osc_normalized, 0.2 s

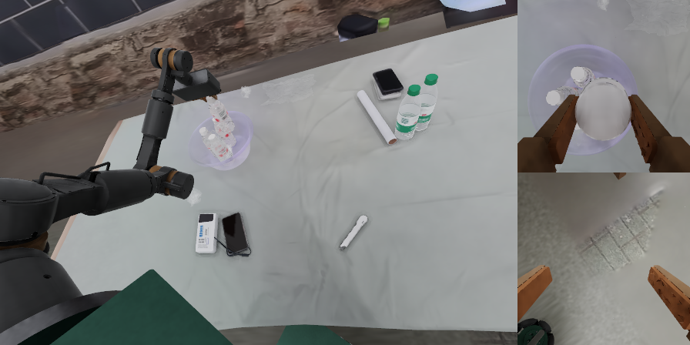R 449 -430 -43, 41 -2 -91, -3 -100 1, 72. L 677 741 321, 40 25 -88, 52 -85 -1, 33. Base. Head 36 59. Camera 265 31 833, 32 53 -79, 54 -79 -31

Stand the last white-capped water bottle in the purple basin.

[0.000, 0.000, 0.000, 0.000, 0.000, 0.000, -1.00, 0.004, 0.008, -0.055, 0.007, -0.003, -0.002, 0.45, 0.000, 0.000, 0.000, 0.000, 0.000]
